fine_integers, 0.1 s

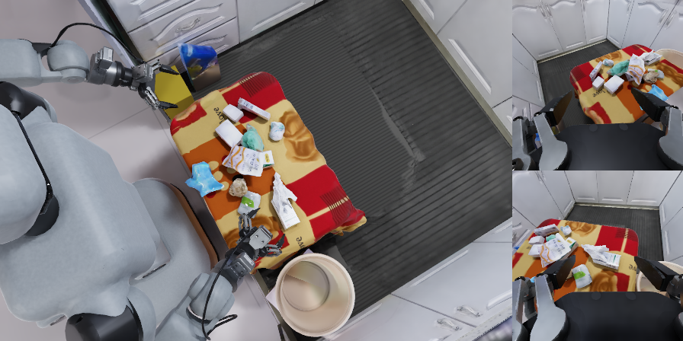R 339 -178 707, 70 25 -67, 26 -96 -8, 100. L 292 294 733, 70 -38 -61, -48 -88 1, 100. Camera 269 -211 1700, 10 18 -98, 87 -50 0
33862,-17834,70742,-26971,-3071,-11826,10040,29189,29358,73328,25512,-6450,12603,10040

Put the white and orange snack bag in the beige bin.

34754,-13857,70116,-26967,-3226,-11391,10040,26533,31939,72892,25316,-7085,12231,10040
